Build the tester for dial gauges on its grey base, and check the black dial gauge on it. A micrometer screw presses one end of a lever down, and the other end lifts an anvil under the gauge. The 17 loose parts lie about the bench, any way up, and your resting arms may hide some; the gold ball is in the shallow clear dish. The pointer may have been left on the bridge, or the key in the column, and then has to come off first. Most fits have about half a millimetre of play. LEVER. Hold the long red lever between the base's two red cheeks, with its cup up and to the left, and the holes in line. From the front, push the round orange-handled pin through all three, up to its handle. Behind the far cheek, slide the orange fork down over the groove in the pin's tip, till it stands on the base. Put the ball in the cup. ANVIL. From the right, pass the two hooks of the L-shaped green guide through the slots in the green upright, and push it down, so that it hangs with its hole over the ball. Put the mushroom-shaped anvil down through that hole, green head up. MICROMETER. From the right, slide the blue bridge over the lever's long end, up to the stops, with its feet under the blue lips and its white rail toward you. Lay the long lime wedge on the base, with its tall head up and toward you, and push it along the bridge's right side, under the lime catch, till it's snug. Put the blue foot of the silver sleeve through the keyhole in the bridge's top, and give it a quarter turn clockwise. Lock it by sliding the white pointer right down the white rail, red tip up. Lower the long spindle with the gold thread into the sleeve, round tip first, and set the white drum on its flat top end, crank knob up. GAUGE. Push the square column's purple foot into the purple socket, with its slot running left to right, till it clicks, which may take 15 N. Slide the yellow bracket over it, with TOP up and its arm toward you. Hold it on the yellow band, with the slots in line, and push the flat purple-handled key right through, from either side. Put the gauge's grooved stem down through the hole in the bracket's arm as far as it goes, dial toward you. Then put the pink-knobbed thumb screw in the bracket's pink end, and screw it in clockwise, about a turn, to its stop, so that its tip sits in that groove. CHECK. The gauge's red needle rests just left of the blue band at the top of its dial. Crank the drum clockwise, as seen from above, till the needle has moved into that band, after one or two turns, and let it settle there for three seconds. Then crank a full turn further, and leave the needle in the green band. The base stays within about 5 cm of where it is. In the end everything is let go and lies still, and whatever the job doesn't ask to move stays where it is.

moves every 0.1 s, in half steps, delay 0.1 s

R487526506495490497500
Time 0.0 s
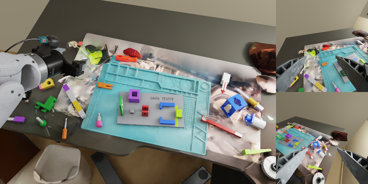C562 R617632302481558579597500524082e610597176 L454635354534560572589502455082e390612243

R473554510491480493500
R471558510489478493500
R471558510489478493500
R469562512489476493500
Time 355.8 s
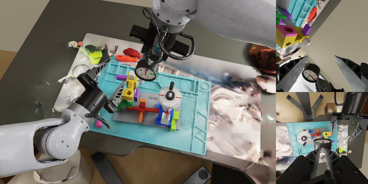C562 R506625337481598503406481529011e564548277 L483639343551514585442433545074e389592258

R461506493500486484490 L444516518489490495500
R446508489500482482490 L428522522487486496500
R465506493501490490490 L456508516494492497500
R469516494499492490490 L456506516495492497500
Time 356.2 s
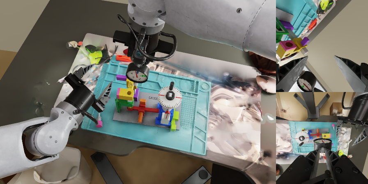C562 R498626336490600502403490520011e554549279 L473644346546519587437438547074e388592252

R465524495500490486490 L444512520491490495500
R452534490500486484490 L428520522489486495500
R471522492499490490490 L456506516495490497500
R489510495 L456508516494492497500
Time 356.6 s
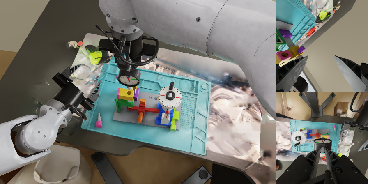C562 R492630335499600501401499514011e547552280 L462647349540524588432443546074e387592246

L444512520489490495500
L427516524489486495500
Re493492495 L458506516495492497500
Re491492493 L456508516495492497500
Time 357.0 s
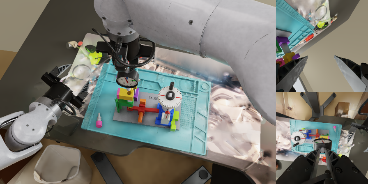C562 R492631335498600500401498514011e545552280 L452651352535530589428448546074e386592243

L444514518491490495500
L432514521489488495500
L458506516494492497500
L466502515496494499500
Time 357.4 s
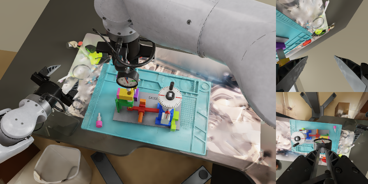C562 R492630335499600501401499514011e544551280 L442655354531535589423454545074e386592240

L467506513495494497500
L463504513496492499500
L473502510498496498500
L479500511498496498500
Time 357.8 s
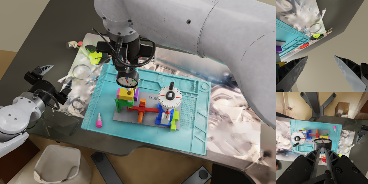C562 R492630335499600501401499514011e544551280 L436657356528538588421457544074e386592240

L481500509
L487498508
L489496508500498498500
L491498507
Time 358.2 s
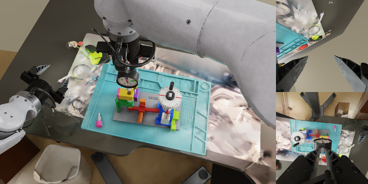C562 R492630335499600501401499514011e544551280 L433658357527540588420458543074e386592240

L491496507500498498500
L491498505
L493496505
L495496505
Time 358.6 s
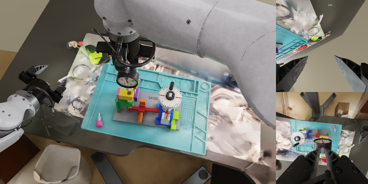C562 R492630335499600501401499514011e544551280 L431659357526540588419459543074e386592240

L499496504
L501494504
L501494504
L501496504
L500496502
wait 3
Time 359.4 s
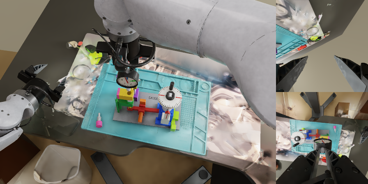C562 R492630335499600501401499514011e544551280 L431658358526540588419459543074e386592240

hold
R498502498502504498490
R497504496501508496490
R499508496
R502510498
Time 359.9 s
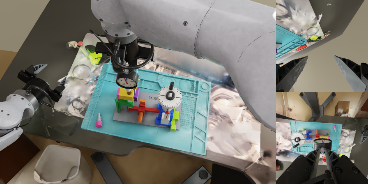C562 R492631335500600501401500517011e543551279 L431658358526540588419459543074e386592240

R502512500
R502510502
R502510502
R500510500
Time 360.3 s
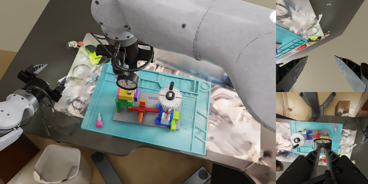C562 R492633335501600501401500517011e543551280 L431658358526540588419459543074e386592240

R500512500
R500510500
R502512502
R502512502
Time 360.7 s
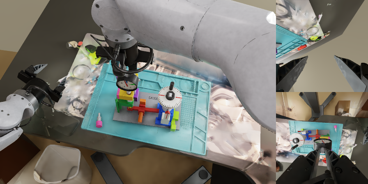C562 R492635335500600501401500517011e543552280 L431658358526540588419459543074e386592240

R502514500
R500510500
R502510500
R502512500
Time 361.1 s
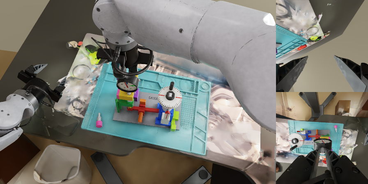C562 R492636335501600502401500517011e543553280 L431658358526540588419459543074e386592240

R502514500
R500510500
R500510500e509512509
R500512500e511512509
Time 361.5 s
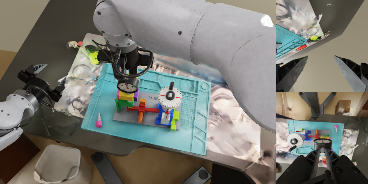C562 R492638335501600502401501517011e543554281 L431658358526540588419459543074e386592240

R500512498
R500510500
R500510500
R500512500
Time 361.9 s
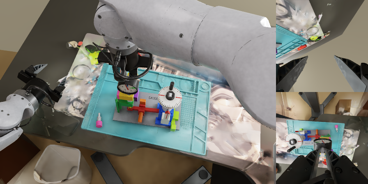C562 R492640335501600501401500517011e544555282 L431658358526540588419459543074e386592240

R500512500
R500510500
R502510500
R502512500e511512507
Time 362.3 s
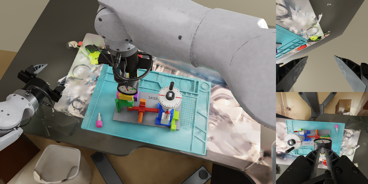C562 R492642335501600501401500517011e544556282 L431658358526540588419459543074e386592240

R502514500e511514509
R500510498
R500504500
hold
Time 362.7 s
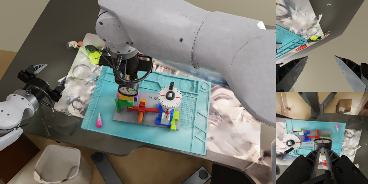C562 R492644335501600501401501517011e545558283 L431658358526540588419459543074e386592240

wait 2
R500502500500500500514
R500502500500500500512
R500500500500500500509
hold
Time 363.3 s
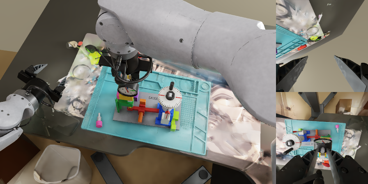C562 R492644335501600501401501517022e545557283 L431658358526540588419459543074e386592240

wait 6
R500478500 L514514486486490498500
R500454500 L527526474473482496500
R526456500 L538522470473484494500
R556474498 L535520475477486495500
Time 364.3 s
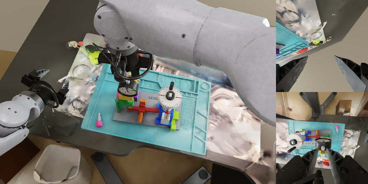C562 R493638334501600501401501517022e548555282 L434663353518552583414467539074e386592241

R562488496 L528514480483490496500
R564500495 L526512482483492496500
R568512493 L524516481481490497500
R576518494 L528516482481490497500
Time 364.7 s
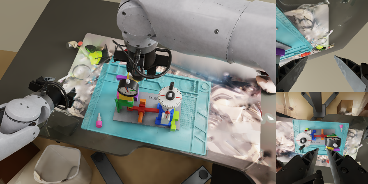C562 R506638333501600502401500517022e557551280 L438666349512563577410474535074e386592244

R550512495 L521510489490494497500
R550512495 L519508489490494497487
R562516494 L520516481484488498487
R576520492 L528516480481488497492
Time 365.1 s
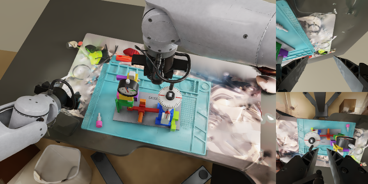C562 R517641333501600502401501516022e565550278 L441670346508571570407480531062e387591248

R550512493 L523510489488496498500
R550512493 L517510490488494498486
R562516494 L518516481484488498487
R576520492 L524518481482490498492
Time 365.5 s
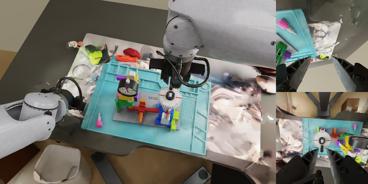C562 R529644332501600502401501516022e573550276 L444673342504578562405485526049e388591254

R548514493 L521510489490496497500
R548514493 L517510490490494497500
R560516494 L516516484483488496500
R576520492 L522518483481488497500
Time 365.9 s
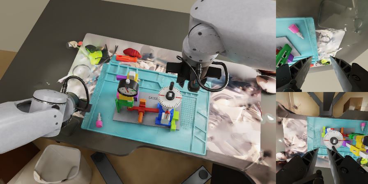C562 R540647331501600502401501516022e581551273 L448676338503585553403490521048e390590260

R550514493 L515510492490492499500
R548514493 L517510490490492499500
R559516492 L518518481484490498500
R573522490 L522520481479490497500
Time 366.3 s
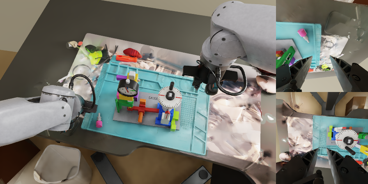C562 R551650330501600502401501516022e588552270 L452679335500590544401493515048e392589266

R547516491 L514512488488492498500
R547516491 L515512490490492499500
R559518492 L518518481484488498500
R573522490 L522520481481488497500
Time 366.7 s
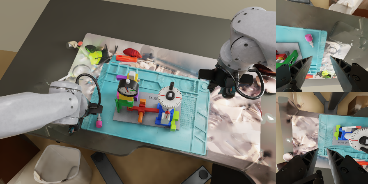C562 R563653329501600502401501516022e595555267 L455682331499594534400496508048e395589271

R547516491 L513512490488492498500
R547516491 L513514488488492498500
R559518492 L518518481484490498500
R569522490 L519520479482488498500
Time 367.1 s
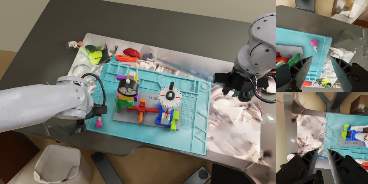C562 R574656328501600502401501516022e601558263 L459685327499597523400499501048e398589276

R548516493 L514514488488492498500
R539514493 L511510492490494499500
R537512493 L511510488490494499500
R537512493 L511510490492494499500
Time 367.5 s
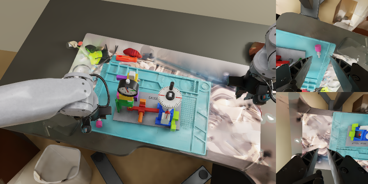C562 R583658327501600502401501516022e606561260 L461687325499599515400500496048e401589280

R528510496 L507510491494494499500
R524510497 L505508495494496499500
R520508495 L505506495494496499500
R516506496 L504504497
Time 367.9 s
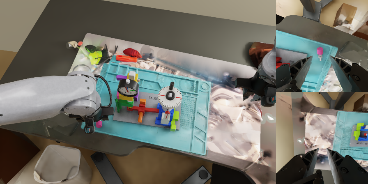C562 R588659326501600502401501517022e608562258 L463688323500600510400501493048e402589282

R512506496 L503504495496498501500
R512506498e496492499 L503506495
R512506496e496490499 L504504497498498500500
R514502498 L502504498498496498500
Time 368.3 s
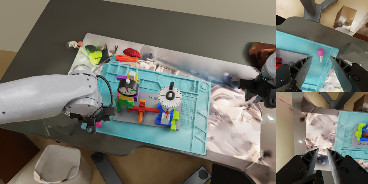C562 R590660326501600501401500517022e608563258 L463689323500600508400501492048e403590283

R510502499 L502504498
R506502499
hold
hold
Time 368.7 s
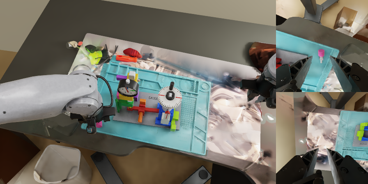C562 R591661326501600502401501517022e608562258 L464689322500600508400501491048e404590283

hold
L500518502502500502494
L500530502504502501494
L498534498504502501500
L495524497
L497520496
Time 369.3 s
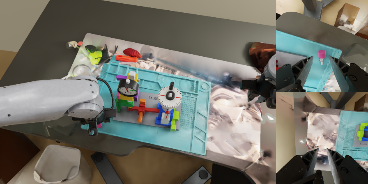C562 R591661326501600501401501517022e608562258 L464694323500599511400501491043e404592284

L498520498
L498520498
L498516498
L498516500
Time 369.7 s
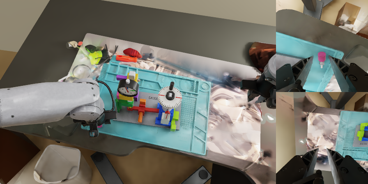C562 R591661326501600501401501517022e608562258 L464697323500599511400501491043e405593285

L496516501
L496514499
L498510498500502502460
L498506498500502500460
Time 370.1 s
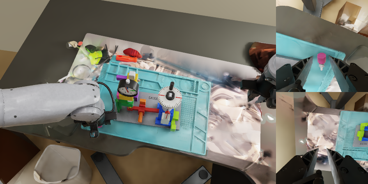C562 R591661326501600501401501517022e608562258 L464700324500599511400501492029e406593285

L498502498500500500471
L495502497500500500479
L497502496500500502479
L497502496500500502479
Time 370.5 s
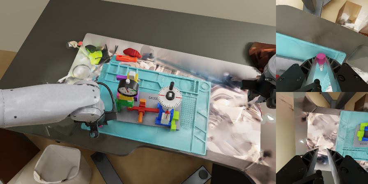C562 R591661326501600501401501517022e608562258 L464700324500599512400501492022e406593285

hold
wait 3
L500474500498504500490
L500444500498506498490
L504434516501518494490
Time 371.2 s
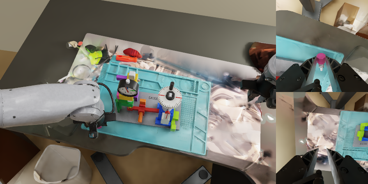C562 R591661326501600501401501517022e608562258 L463696322500600509400500494022e404592284

L507440523503532492490
L505448524503536492490
L505450524501536492490
L505452524501536492490
